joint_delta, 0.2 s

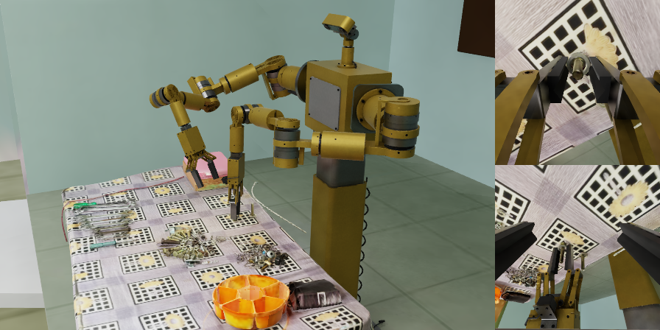R joints -23 71 54 -51 69 110 89, 432 -139 102, -28 34 -90, -77 -63 0, 89. L joints 1 108 10 -49 -94 82 -47, 372 -8 28, 2 -2 -100, -58 -82 1, 25. Camera 932 1680 867, -32 -88 -34, -94 34 0

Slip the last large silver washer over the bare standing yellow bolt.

R500500500500500500500502 L503501504499503497499475
